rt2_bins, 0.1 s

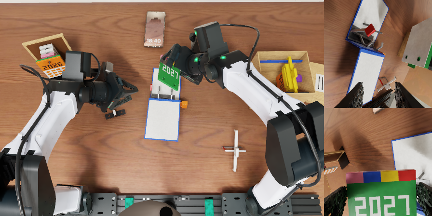R 404 -13 145, 35 58 -73, -17 -73 -66, 80. L 310 111 154, 25 -72 -65, 35 -56 75, 33. Camera 3 20 883, 34 0 -94, 0 -100 0

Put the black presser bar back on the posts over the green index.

0 129 128 124 113 129 129 149 127 133 123 142 132 126 168
